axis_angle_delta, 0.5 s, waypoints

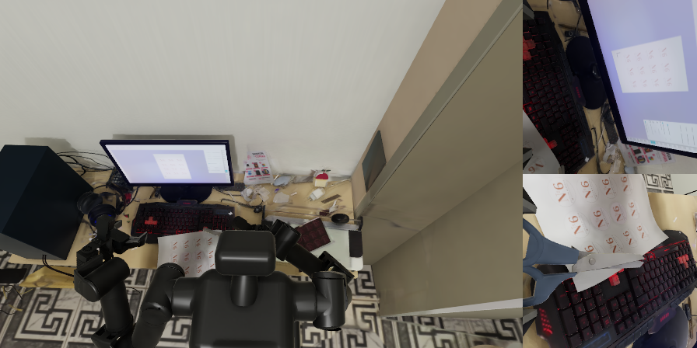R 280 82 93, 11 69 -71, 97 -23 -7, 86. L 255 435 279, 76 -29 -58, -37 -93 -2, 107. Camera -103 -48 1281, 52 2 -85, 4 -100 0

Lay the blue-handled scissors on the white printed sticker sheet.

right position: -3.7 11.5 0.3; rotation: -0.33 -0.32 0.89 21.1; gripper: 7.5
